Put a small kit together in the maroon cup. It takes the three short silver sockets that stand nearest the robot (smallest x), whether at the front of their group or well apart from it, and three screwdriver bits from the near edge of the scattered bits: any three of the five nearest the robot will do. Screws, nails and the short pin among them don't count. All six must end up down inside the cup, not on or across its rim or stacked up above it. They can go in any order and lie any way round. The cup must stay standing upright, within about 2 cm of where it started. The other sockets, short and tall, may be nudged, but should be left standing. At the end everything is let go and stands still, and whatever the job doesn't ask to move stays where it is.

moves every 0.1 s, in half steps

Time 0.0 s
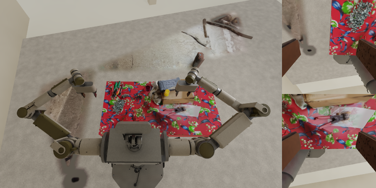C561 R585751385499600497600501499084 L399751382500600498600500503084

R486510497 L504512493
R469524491 L507526490499500501500
R444542482 L518552478494500503500
R421560475 L526572467491500503500
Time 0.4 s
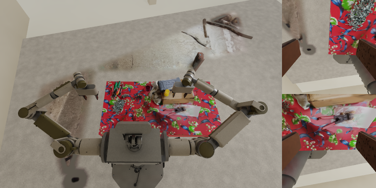C561 R577756384499600498600501497084 L402759378500600496600500503084

R403574470 L532592456487500504500
R395580467 L537604451486500505500
R388584463500496500500 L541610447483502505500
R391582463 L540606449481500507500
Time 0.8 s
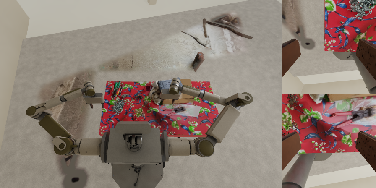C561 R555772378499600499600501497084 L410780368497599484600504503084

R392582465 L540608449484500507500
R391582463499498499500 L541608447483502505500
R387584459 L535596453486502505500
R387584459 L531582460490500504500
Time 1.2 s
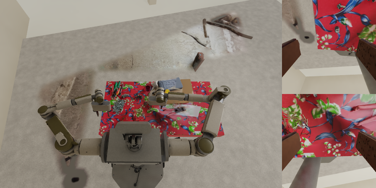C561 R532789372500600500600500497084 L418801358493596474600508502084

R389582462500496500500 L522558471493500501500
R388580460 L513538482
R395576459 L507524490
R406568465 L504516493
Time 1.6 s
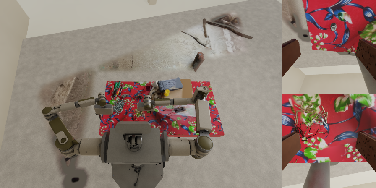C561 R510805367500600501600500498084 L421808354493596472600508502084

R431548471 L501508499
R450534476
R469522482
R482512487
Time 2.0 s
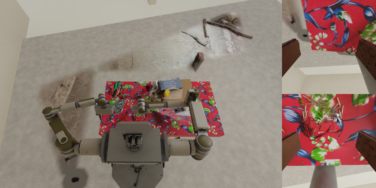C561 R501812364500600500600500499084 L421809353493596472600508502084

R492506491
R496504493
R497502494
R497502494
R497502494
R497502494
R499500496
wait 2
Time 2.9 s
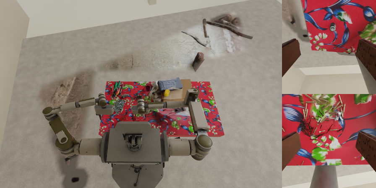C561 R501812363500600500600500499084 L421809354493596472600508502084

R501506499499510501460
R504510499496520504460
R506514497490536510463
R510518499487552512477
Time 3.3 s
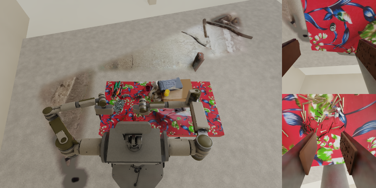C561 R501814363496600497598504483034 L421809354493596472600508502084

R513520499483566514492
R513520499481576515500
R514520500481578515500
R513518499480576516500
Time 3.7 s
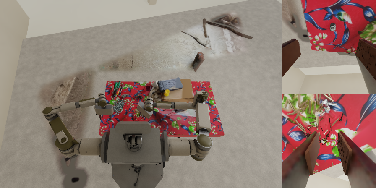C561 R502818363477597490568509427027 L421809354493596472600508502084

R511518500481576515500
R511520500483576517500
R507520499484566515500
R510520499486556511500
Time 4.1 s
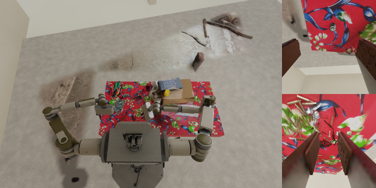C561 R503822363461592495519503402026 L421809354493596472600508502084

R507526499491532508500
R509532497497510503500
R504524499
R500516497
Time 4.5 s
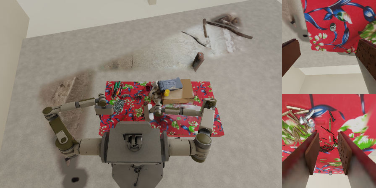C561 R504827362458591497509500400026 L421809354493596472600508502084

R500508500
hold
hold
hold
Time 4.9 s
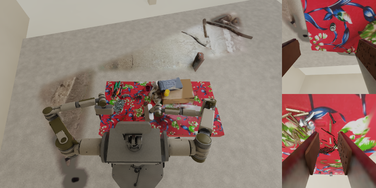C561 R504828362458591497509500400026 L421809354493596472600508502084

R494510497500500500486
R489522494500500500486
R487528493500500500495
R490528493
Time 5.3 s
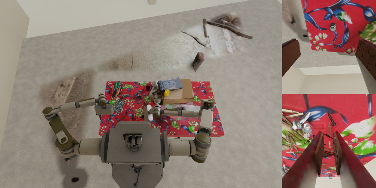C561 R503832362458591497509501400013 L421809354493596472600508502084

R496520496
R499514499
R500506500500500500487
R499502499500500500487
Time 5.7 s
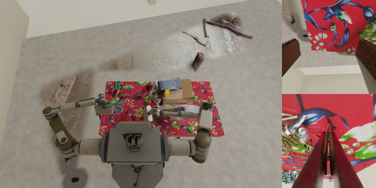C561 R502835361458591497509501400002 L421809354493596472600508502084

hold
hold
hold
R500482500
R500464500
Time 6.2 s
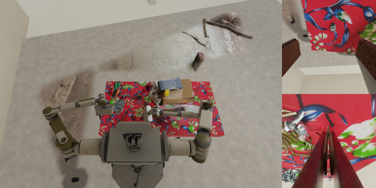C561 R502833361458591497509500400002 L421809354493596472600508502084

R502440514503500497498
R505422526504500493498
R510438557506500492498
R517460588506500489498
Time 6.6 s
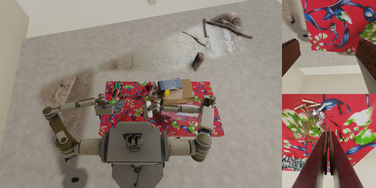C561 R504820369463593499509502400002 L421809354493596472600508502084

R522478614507502485498
R526490632510502485498
R527494637510502485498
R527492637509502483498
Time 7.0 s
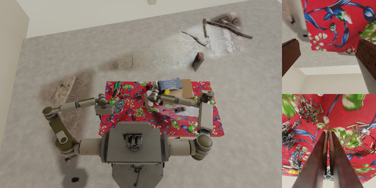C561 R510818397475597506508508401002 L421809354493596472600508502084

R525492636509502483498
R525492634509500483498
R523492635509500483498
R523492635507502485498
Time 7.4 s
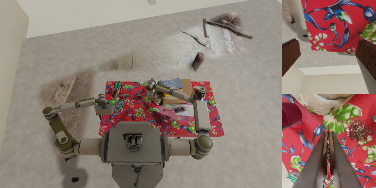C561 R517817426487598512509513401002 L421809354493596472600508502084

R521494621506502489498
R518496607506502492498
R513506578504502493498
R503512550
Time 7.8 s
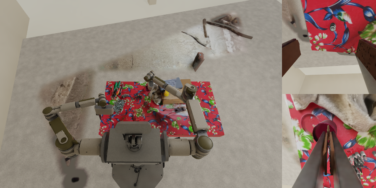C561 R522817445494599515509516402002 L421809354493596472600508502084

R502514526
R498512510
R498506504
hold
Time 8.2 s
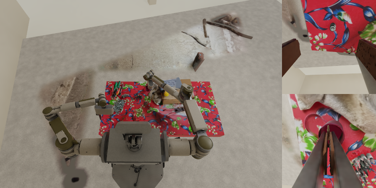C561 R521819449494599515510516402002 L421809354493596472600508502084

hold
hold
R497510494
R495522491
R496532496
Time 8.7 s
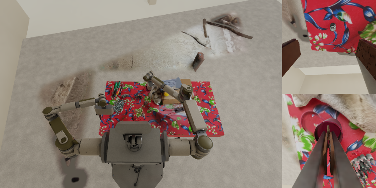C561 R520822448494599515510516402002 L421809354493596472600508502084

R496534501
R497530503
R499524501
R497512500500500500514
